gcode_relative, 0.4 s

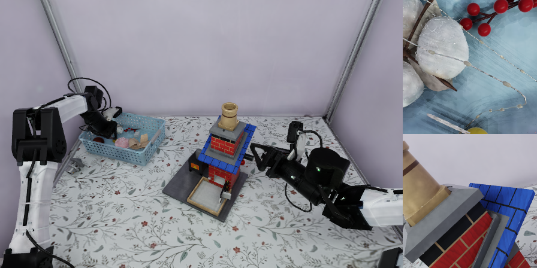R 288 -139 232, 84 53 -7, 43 -74 -52, 61. L 564 406 42, 36 -12 -93, -36 -93 -2, 26. Camera -184 17 678, 77 1 -64, 1 -100 -1

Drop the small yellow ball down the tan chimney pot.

T1 G91 G1 X0.0 Y0.0 Z0.0 A0.0 B0.0 C0.0 S61.7
T2 G91 G1 X-1.3 Y-0.6 Z-9.7 A-0.1 B0.6 C0.0 S27.1
